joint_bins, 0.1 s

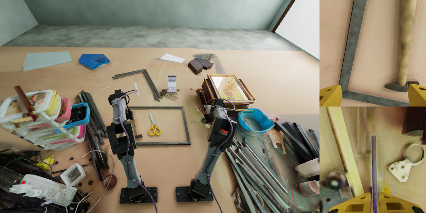R joints -25 132 102 -37 -1 -36, 484 -367 23, 36 -14 -92, 16 -97 20, 3. L joints 15 119 108 -73 -1 1, 408 263 127, 10 4 -99, 25 -97 -1, 58. Camera -81 62 850, 65 -4 -76, -3 -100 3

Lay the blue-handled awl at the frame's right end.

129 127 128 128 128 129 0 128 128 128 128 128 128 158
